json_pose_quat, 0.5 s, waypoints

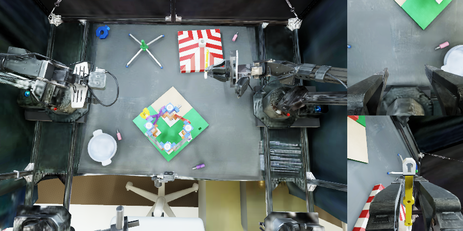R 93 -144 189, 0 97 -26, 44 23 87, 12. L -10 257 213, 0 -35 -94, -100 0 0, 56. Camera -218 -22 935, 18 1 -98, 3 -100 0
{"right": {"position": [0.093, -0.144, 0.189], "rotation": [0.139, -0.178, -0.773, -0.593], "gripper": 0.012}, "left": {"position": [-0.010, 0.257, 0.213], "rotation": [0.126, 0.696, -0.695, 0.129], "gripper": 0.056}}

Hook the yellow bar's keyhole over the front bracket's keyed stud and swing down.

{"right": {"position": [0.029, -0.087, 0.213], "rotation": [0.221, 0.112, -0.734, -0.632], "gripper": 0.000}, "left": {"rotation": [0.124, 0.694, -0.697, 0.129], "gripper": 0.057}}
